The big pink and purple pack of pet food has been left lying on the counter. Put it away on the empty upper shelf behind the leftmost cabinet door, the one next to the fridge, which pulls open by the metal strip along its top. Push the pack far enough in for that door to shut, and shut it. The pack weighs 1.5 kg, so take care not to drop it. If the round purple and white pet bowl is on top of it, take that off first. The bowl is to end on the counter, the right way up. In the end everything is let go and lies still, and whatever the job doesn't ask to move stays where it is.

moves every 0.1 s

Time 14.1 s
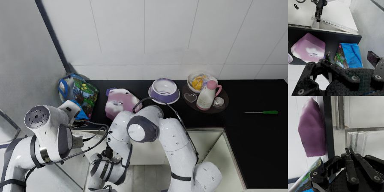C548 R451761388512525596497597475005e507646345 L420676359491588546402500481088e459633214

R498498495500503500495
R498498492500504500495
R498498492501503500495
R498498493501503500495
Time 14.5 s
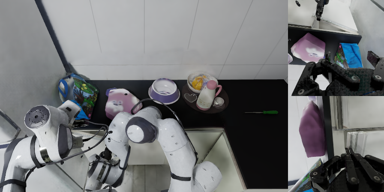C548 R450761385516525595496597475005e505647345 L420676359491588546402500481088e459633214

R498498493501503500495
R498498495
R499498498
R500498500
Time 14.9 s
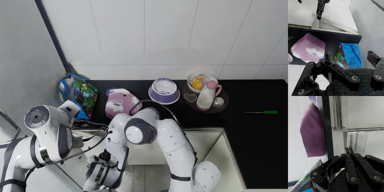C548 R450761383518525595495597476005e504648344 L420676359491588546402500481088e459633214

R500498500
R500498500
R500498500
R500498500
R500498500
R500498501
R500497499500500500514 L500500500500500500460
R499496498500500500507 L500500500500500500460
R498496494499500500506 L500500500500500500460
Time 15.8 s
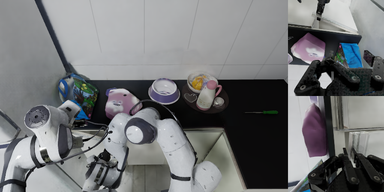C548 R449760383519525595495597476014e504648344 L420676359491588546402500481069e459633214

R498501489 L500500500500500500460
R499496487498499500500 L500500500500500500460
R500492485497499500500 L500500500500500500460
R508479491496499500500 L500500500500500500460
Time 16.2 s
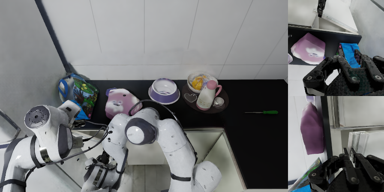C548 R448760377517529594494596472012e504646343 L420676359491588546402500481029e459633214

R517466499497499500500 L500500500500500500466
R500500500500500500500
R500500500500500500500 L500500500500500500510
R500499502507502498500 L500500500500500500520
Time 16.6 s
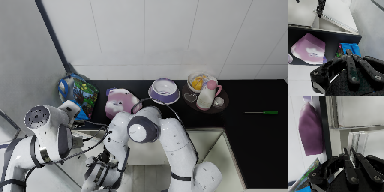C548 R448760378516532593493595469012e506645344 L420676359491588546402500481000e459633214

R497500496 L500500500500500500524
L500500500500500500517
R500500502 L500500500500500500507
hold
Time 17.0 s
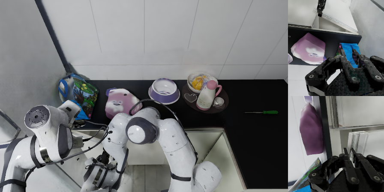C548 R448760377517531594493595470012e505646343 L420676359491588546402500481023e459633214

hold
hold
hold
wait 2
R499502500500500499500
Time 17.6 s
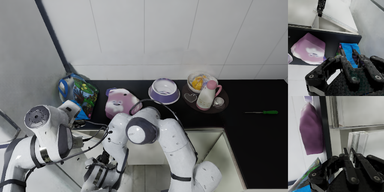C548 R448760377516531594493595470012e505645343 L420676359491588546402500481023e459633214

R499503500500500497500
R499503499500501498500
R499503498
R498503495498502501500
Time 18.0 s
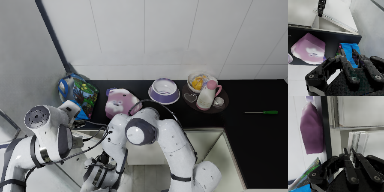C548 R448760377517530594495595470012e504646342 L420676359491588546402500481023e459633214

R497504493496501501500
R497503491494501501500
R499504491494501501500
R501504493494501501500
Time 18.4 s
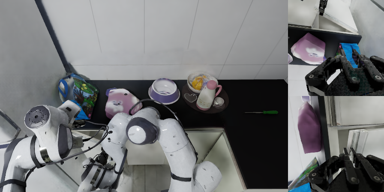C548 R446760374517535592494594465012e505644342 L420676359491588546402500481023e459633214

R501504492494501500500
R501504491493501501500
R502504492493501501500
R503504495496500500500
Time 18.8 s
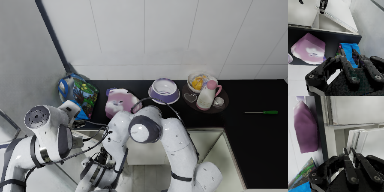C548 R445760372517542589493591459012e507642343 L420676359491588546402500481023e459633214

R504503497
R504503498
R503504498
R503504498
R503504498
R503504498
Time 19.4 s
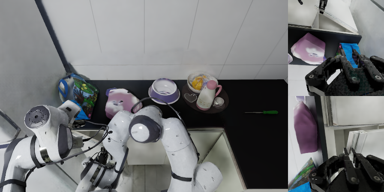C548 R445760372517542589493591458012e507642343 L420676359491588546402500481023e459633214

R501503498
R500503499
R500502500
hold
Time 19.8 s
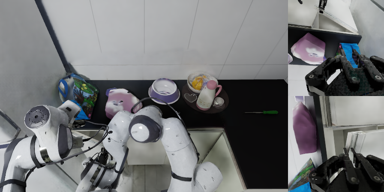C548 R446760371517543589493590458012e507642343 L420676359491588546402500481023e459633214

hold
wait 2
R500499498499501501500
R499498497
R499496495498501501500
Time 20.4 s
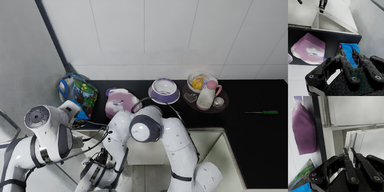C548 R445760370517544588491590457012e508642343 L420676359491588546402500481023e459633214

R500495495497500500500
R500494495497500500500
R501494495497500501500
R501495495497500501500
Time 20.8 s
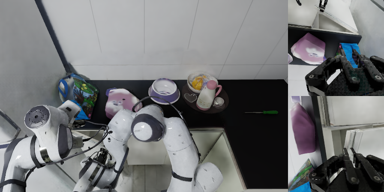C548 R445759369517548586491588453012e509640343 L420676359491588546402500481023e459633214

R501494497497500500500
R501492499497500500500
R500492498
R501492498498500500500
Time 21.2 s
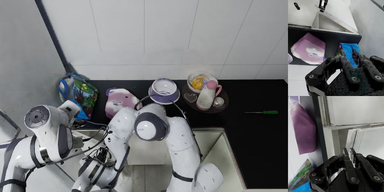C548 R444756368517551584490586450012e512637342 L420676359491588546402500481023e459633214

R502496498
R502498500
hold
hold
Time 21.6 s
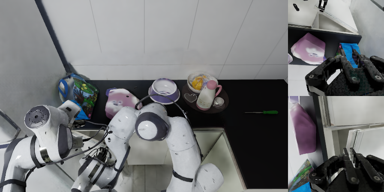C548 R445755367517552584490585449012e513636342 L420676359491588546402500481023e459633214

hold
R503486501498500501540 L500500500500500500476
R507472502497500501540 L500500500500500500476
R515465508496500501540 L500500500500500500479
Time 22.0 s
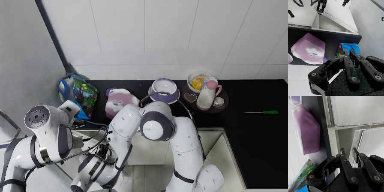C548 R446748368517554582489584447029e518630339 L420676359491588546402500481005e459633214

R520470511497501501540 L500500500500500500490
R517482510497501500540
R518483511498501500540
R521481512498502501534
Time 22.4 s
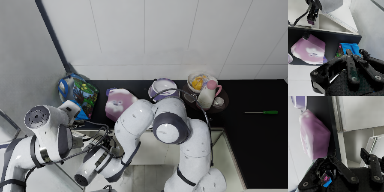C548 R454739373518557580487582444067e528620333 L420676359491588546402500481000e459633214

R527478516498502501525
R516487510498501501515
R516490509499503502506
R521489512498506503500
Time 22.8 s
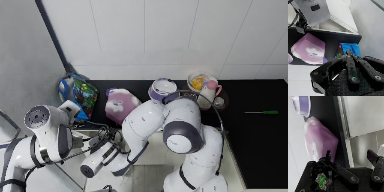C548 R460734377519559578484581443087e535613324 L420676359491588546402500481000e459633214

R528483520498506504500
R516489510499503502500
R517491508499504502500
R521490512498506504500
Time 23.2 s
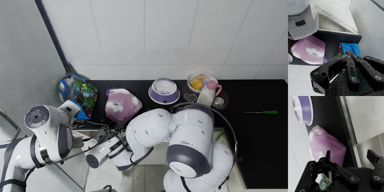C548 R469730382522562575476579443087e538608307 L420676359491588546402500481000e459633214

R528484522499506505500
R516490508500504503500
R516493508498505503500
R522490516497506505500
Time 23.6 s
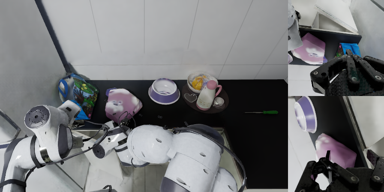C548 R478725389525564573467576445087e535608288 L420676359491588546402500481000e459633214

R528484521498506506500
R516491508499504503500
R512493512499506503500
R514491521498509506500
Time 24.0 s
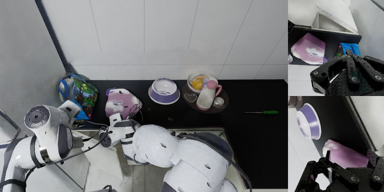C548 R486720395527567570458573447087e536608283 L420676359491588546402500481000e459633214

R517489528497509507500
R508494529497509507500 L504511505497503500500
R500496530497511508500 L508522510494506500500
R498497526497509506500 L508521512494505500500
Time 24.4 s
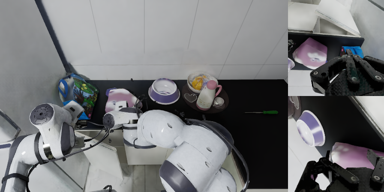C548 R491717409529573562440564452087e538607294 L422682361493591542401499486000e457629217

R499497528497509506500 L507518513495504500500
R499497528498512508500 L508520510494505500500
R498497526498510506500 L508520509494505500500
R499498529497509506500 L508519512495505500500
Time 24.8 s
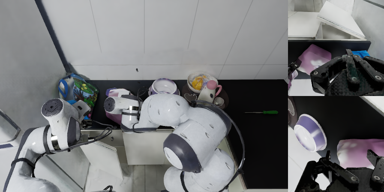C548 R491716420530578554428556460087e543608310 L425690365495594534400498493000e453622226

R498496529498511507500 L507520511494506500500
R498496527498509506500 L507519510495505500500
R499499528497509507500 L507519512494505500500
R498497529498511508500 L508521511494506500500
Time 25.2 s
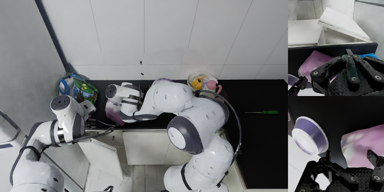C548 R490715431529583548417547470087e547611323 L428698369497596526400497502000e450616235

R498496526498509506500 L507519510494504500500
R494501526497510506500 L508520513495504500500
R490501528497512508500 L509521512493506500500
R492499524497509505500 L508518509495505499500
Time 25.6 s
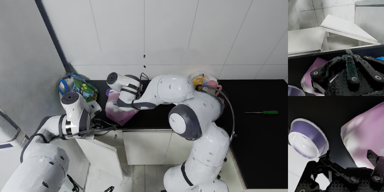C548 R488714443527588540409536482087e549616336 L432708373499598517400497509000e447610247

R493501525497509506500 L507519512495504499500
R489502525498512508500 L508522511494506500500
R490501522498509506500 L508519510494505500500
R493503525497509505500 L508520514495504500500
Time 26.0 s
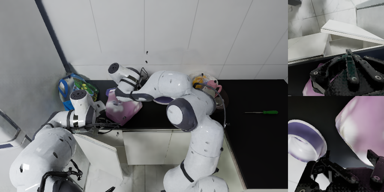C548 R485715452524591534404528493087e549623345 L435716377499600510401498516000e446607259

R489501527497512507500 L508521510494505499500
R490500523497509506500 L508519507495504499500
R492504524497509506500 L507520511496503500500
R490503526498512508500 L507522509497504500500
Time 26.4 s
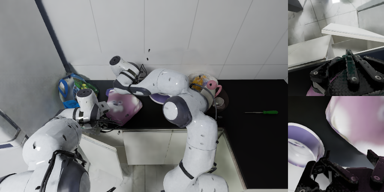C548 R482716461519594528402518506087e547631353 L437723380500600503402499522000e446605271

R491501524498509506500 L507521506497503500500
R492509524497508505500 L506522508
R492510523498509506500 L505518505
R493509526497509506500 L506521504500500499500
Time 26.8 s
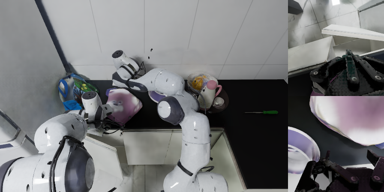C548 R478718471513596523402508520087e542641361 L439732382500600501403500525000e447605280

R496507515498505503500 L504514504
R495503510499504502500 L503509503
R496503510499505502500 L502507502
R497507513499505503500 L503511502
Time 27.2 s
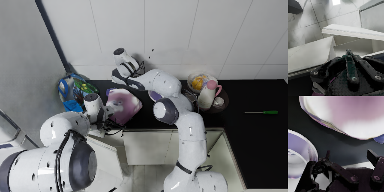C548 R477721478510598520404504529087e538649365 L441738383500600500403500525000e447606285

R497508512499503503500 L503511502
R497503508499503502500 L503507502
R498501507499503501500 L502506501
R497504506499502501500 L502506502
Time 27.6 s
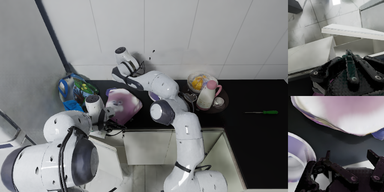C548 R476722481508598519405501532087e535655367 L441740383500600500403500525000e448606287

R497505506499502501500 L502507502
R499504507499502502500 L503506502
R498502505 L502504501
R499501501 L502502501
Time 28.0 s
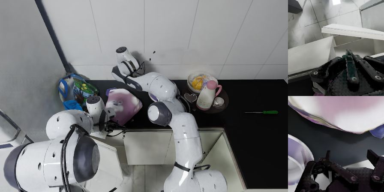C548 R475723483506598518406499535087e532660368 L442742384500600500403500525000e448606289

hold
hold
hold
hold
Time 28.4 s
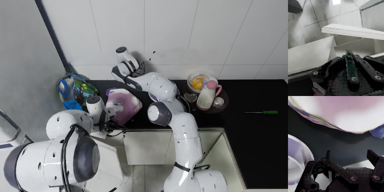C548 R475723483506598518406499535087e532660368 L442743384500600500403500525000e448606290

hold
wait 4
R502515499499502500500 L499513498499501501500
R504530497498504500500 L499527496
R504539497498505500500 L499536496
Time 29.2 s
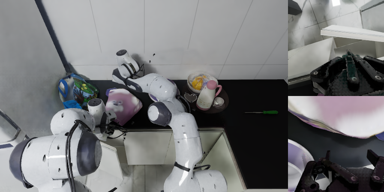C548 R476729482507599515407501537087e533661368 L442748383500600499403500526000e448607293

R502525499500503500500 L500522498
R499520495499501501500 L500520499
R497524491498501501500 L499526498
R498528492 L499532498
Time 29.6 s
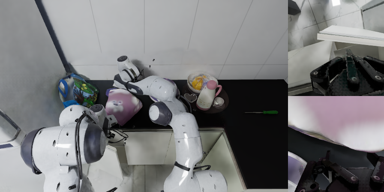C548 R476742479507599513408501540087e535661369 L442761382499600499403500526000e449610303

R496517487499502501500 L497521495
R495506479499503501500 L495506491
R499500470498506501500 L490501484
R504501467498508502500 L488501481
